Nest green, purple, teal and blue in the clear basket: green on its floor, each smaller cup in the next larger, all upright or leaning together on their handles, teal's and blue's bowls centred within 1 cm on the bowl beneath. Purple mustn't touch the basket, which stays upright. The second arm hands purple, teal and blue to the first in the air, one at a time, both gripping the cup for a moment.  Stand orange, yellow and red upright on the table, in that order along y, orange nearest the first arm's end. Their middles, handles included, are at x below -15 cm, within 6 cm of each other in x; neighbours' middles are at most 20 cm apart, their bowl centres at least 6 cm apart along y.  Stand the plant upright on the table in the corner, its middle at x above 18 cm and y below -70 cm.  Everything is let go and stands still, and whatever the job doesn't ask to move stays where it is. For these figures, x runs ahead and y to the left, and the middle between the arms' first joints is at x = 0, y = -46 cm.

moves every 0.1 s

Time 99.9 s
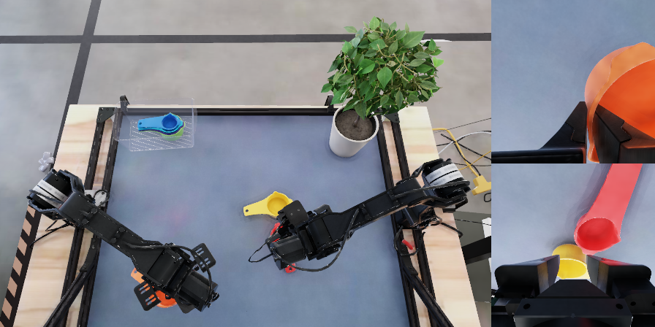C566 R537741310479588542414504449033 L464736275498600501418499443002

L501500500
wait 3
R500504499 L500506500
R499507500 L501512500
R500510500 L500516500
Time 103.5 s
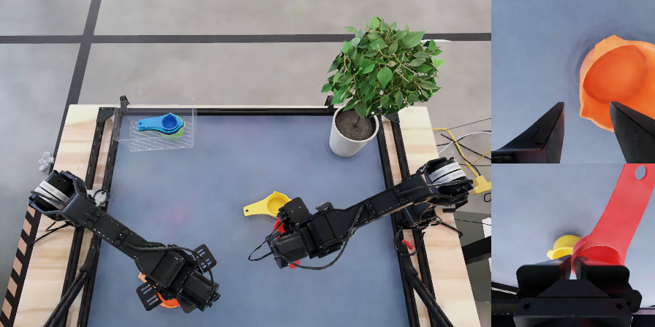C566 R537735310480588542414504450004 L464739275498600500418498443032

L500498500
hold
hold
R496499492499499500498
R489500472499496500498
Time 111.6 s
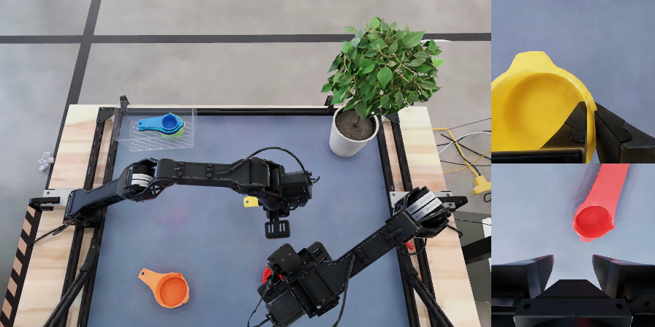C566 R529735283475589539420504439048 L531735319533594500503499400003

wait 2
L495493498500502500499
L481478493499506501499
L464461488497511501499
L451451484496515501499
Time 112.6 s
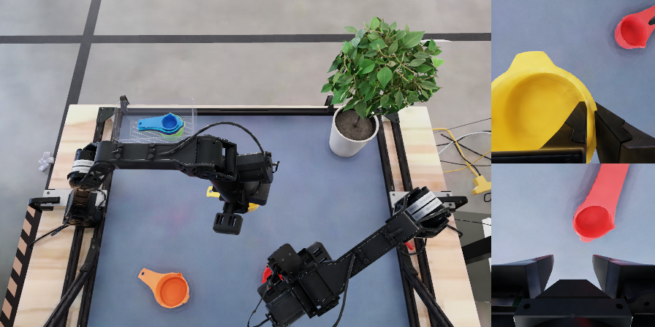C566 R529735283475589539420504439048 L505710312530594484477491403003

L497499499
hold
hold
hold
L500506488501505500499
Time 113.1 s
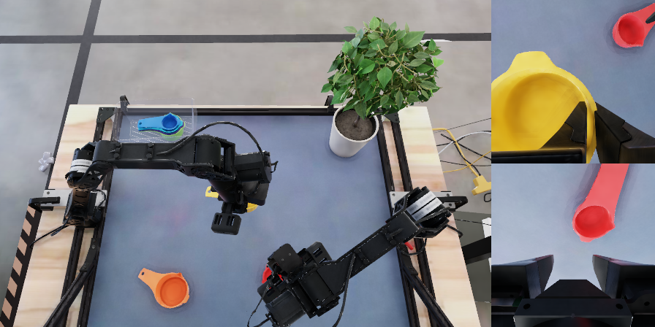C566 R529735283475589539420504439048 L505711311530594483476490403003

L500522456502516499499
L493541417504529499499
L479554393505538498499
L463556392504540497499
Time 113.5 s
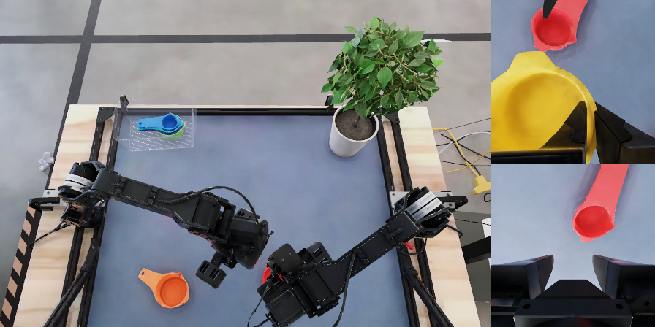C566 R529735283475589539420504439048 L498727279523594477439495421003

L456550410503536497499
L466533444502523498499
L485513478501509499499
L497502496
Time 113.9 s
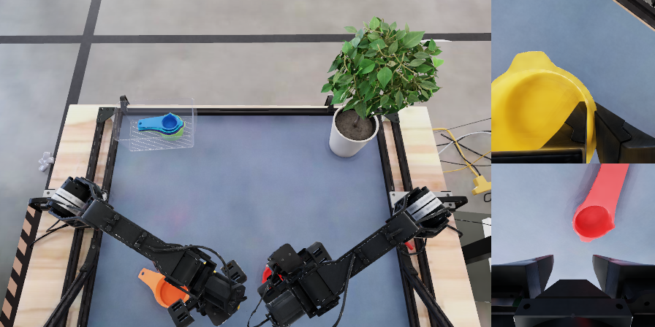C566 R529735283475589539420504439048 L487738259518594472420498441003

hold
hold
hold
hold
L501505500
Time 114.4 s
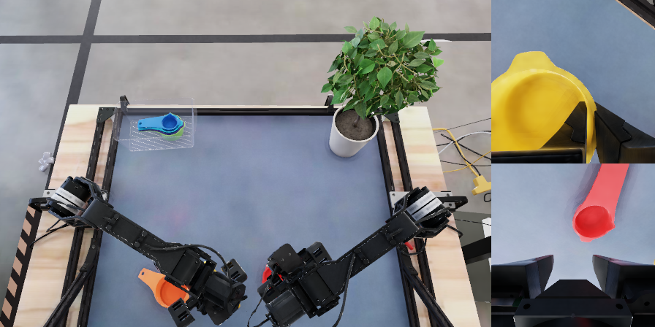C566 R529735283475589539420504439048 L487738260519594473420498440003

L501512500
L500516500
L499515500
L500514500
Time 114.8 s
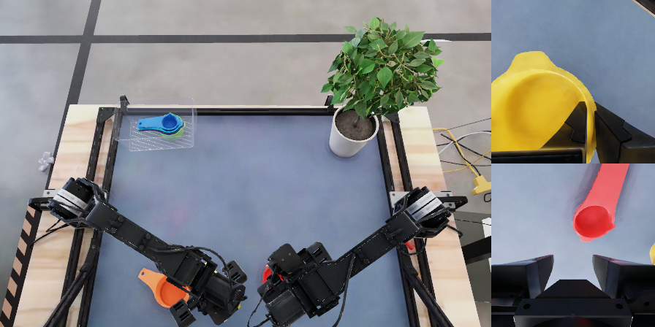C566 R529735283475589539420504439048 L487744260519594473420498440003

L500515500
L500515500
L500515500
L500516499
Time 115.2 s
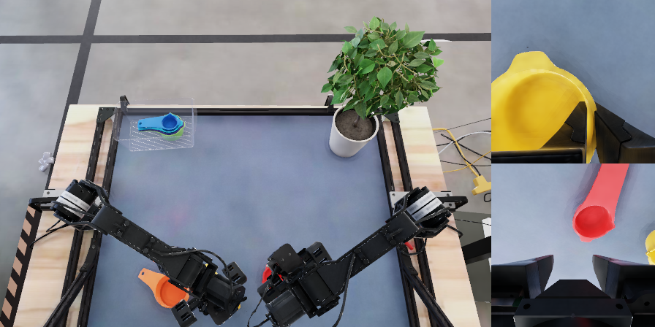C566 R529735283475589539420504439048 L487749260519594473420498440003

L500510499
L500507500
L500507500
L500506500500500500523
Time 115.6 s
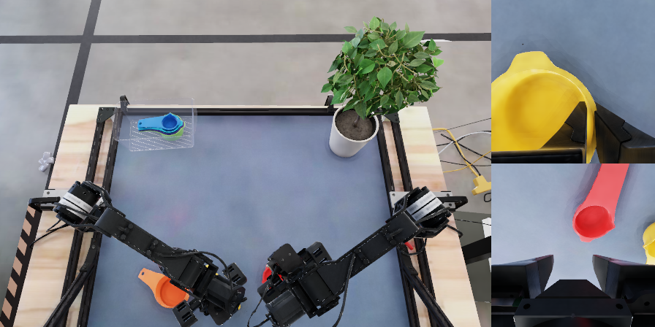C566 R529735283475589539420504439048 L487752260519594472420499440005

L500502500500500500523
L500500500500500500517
hold
hold
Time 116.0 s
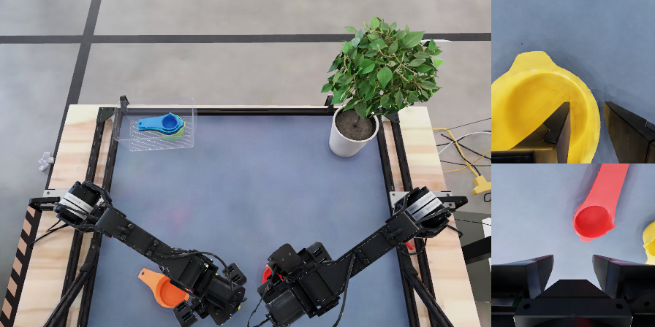C566 R529735283475589539420504439048 L487753260519594472420499440024

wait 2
L499495500
L500488500
L500487500
L500487500
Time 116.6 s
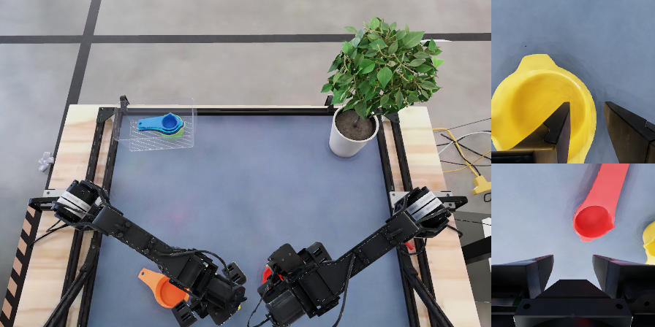C566 R529735283475589539420504439048 L487749260519594473420498440024

L500486500
L500484499
L500484500
L500484500500500500525
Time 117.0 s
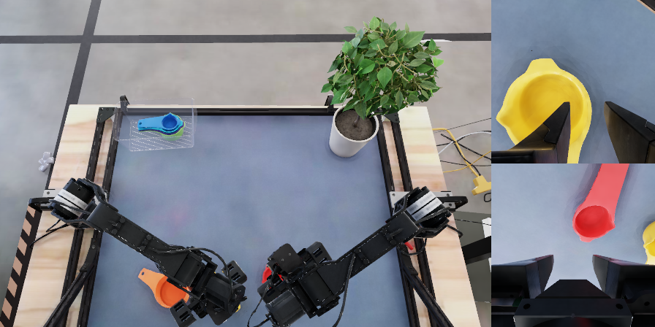C566 R529735283475589539420504439048 L487743260518594473420498440028

L500484500500500500525
L500484500500500499515
L500484500
L500483500
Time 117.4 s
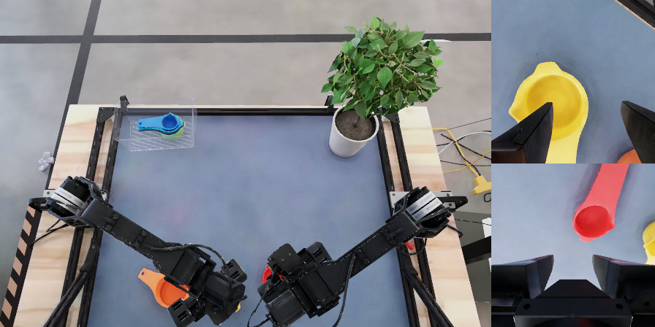C566 R529735283475589539420504439048 L487737260519594473420499440048

L500487500
L500494500
L500498500
hold
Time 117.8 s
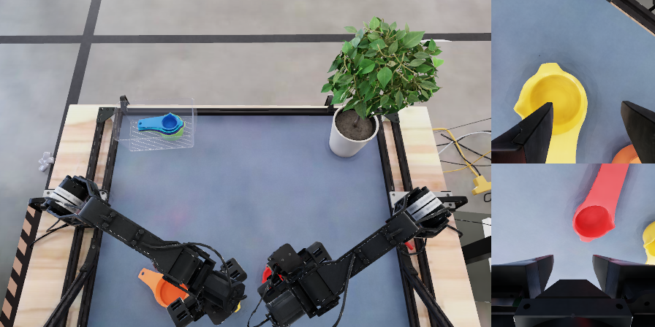C566 R529735283475589539420504439048 L487735260519594473420499440048

hold
hold
hold
hold
